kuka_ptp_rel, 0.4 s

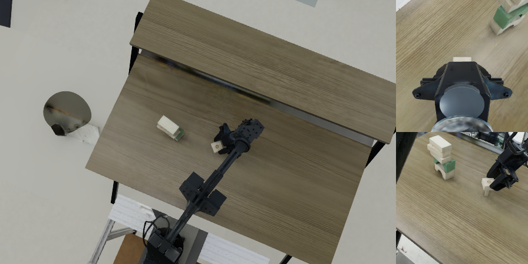R joints -17 35 -8 19 94 -152, 330 -46 53, -37 43 -82, 75 66 0, 29. Camera 125 -51 1330, 17 7 -98, 36 -93 0

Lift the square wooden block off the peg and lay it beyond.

PTP_REL {A1 -0.04, A2 -2.40, A3 -2.41, A4 0.19, A5 4.64, A6 1.59}
GRIP(19.8)
